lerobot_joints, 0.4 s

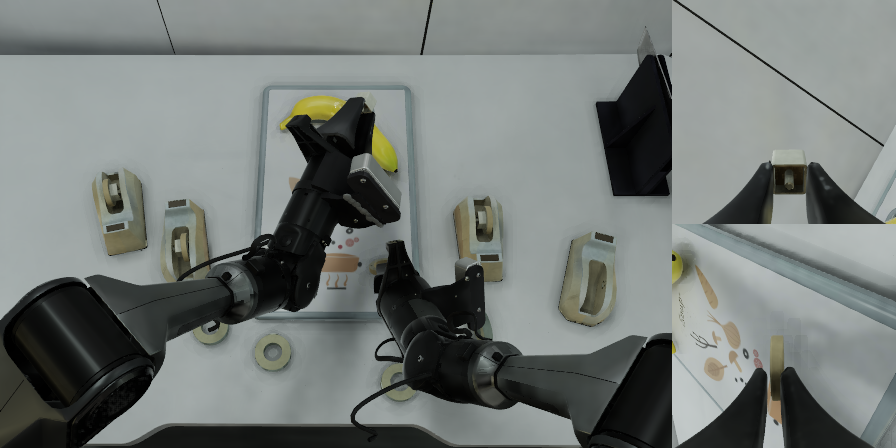R joints 55 107 -39 67 -28 56, 301 -58 57, 68 20 -70, -69 -15 -71, 7. L joints -45 117 -61 -30 -55 73, 442 -19 212, 93 -37 -1, -22 -53 -82, 17. Camera 5 1 875, 41 1 -91, 1 -100 0
{"right_j1.pos": 54.6, "right_j2.pos": 107.5, "right_j3.pos": -39.3, "right_j4.pos": 67.4, "right_j5.pos": -28.3, "right_j6.pos": 55.5, "right_grip.pos": 7, "left_j1.pos": -45.2, "left_j2.pos": 117.2, "left_j3.pos": -61.4, "left_j4.pos": -29.7, "left_j5.pos": -55.0, "left_j6.pos": 73.0, "left_grip.pos": 17}

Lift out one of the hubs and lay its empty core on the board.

{"right_j1.pos": 54.8, "right_j2.pos": 109.2, "right_j3.pos": -38.3, "right_j4.pos": 64.7, "right_j5.pos": -29.7, "right_j6.pos": 57.2, "right_grip.pos": 0, "left_j1.pos": -45.2, "left_j2.pos": 117.3, "left_j3.pos": -61.4, "left_j4.pos": -29.7, "left_j5.pos": -55.0, "left_j6.pos": 73.0, "left_grip.pos": 0}
